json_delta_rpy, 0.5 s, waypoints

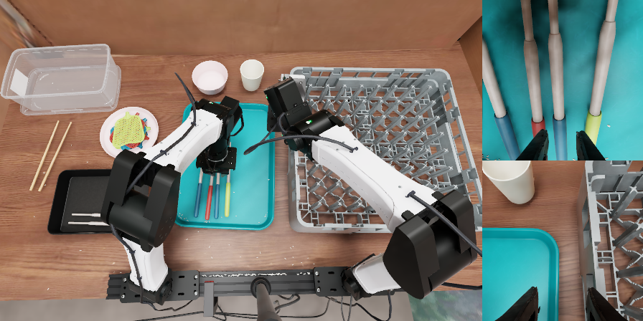R 428 -87 167, 65 -5 -75, -7 -100 0, 30. L 294 98 58, -22 3 -97, -7 -100 -1, 20. Camera 70 35 793, 33 0 -94, -2 -100 -1

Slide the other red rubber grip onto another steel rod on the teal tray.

{"right": {"position": {"x": -0.2, "y": -0.1, "z": -0.2}, "grip": 0.33}, "left": {"position": {"x": 5.3, "y": -2.4, "z": 11.7}, "rotation": {"roll": -0.8, "pitch": -1.8, "yaw": 0.1}, "grip": 0.21}}
